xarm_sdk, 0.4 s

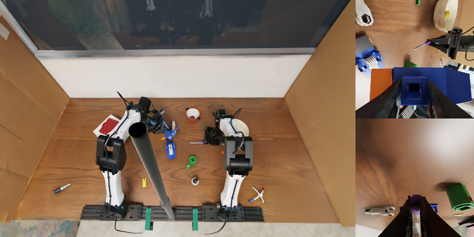R 368 -190 73, -1 41 -91, -100 -2 1, 13. L 388 29 176, -8 -76 -64, -4 -64 77, 27. Camera -91 -44 1017, 55 2 -83, 1 -100 -1
right.set_servo_cartesian([368.0, -189.8, 72.6, 179.7, 24.2, -89.2])
right.set_gripper_position(110)
left.set_servo_cartesian([388.2, 29.4, 176.0, 130.0, 1.1, -5.1])
left.set_gripper_position(231)

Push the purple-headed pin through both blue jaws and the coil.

right.set_servo_cartesian([402.2, -135.6, 28.5, 180.0, 25.2, -81.6])
right.set_gripper_position(0)
left.set_servo_cartesian([372.1, 23.7, 129.5, 148.5, -25.6, -44.4])
left.set_gripper_position(0)
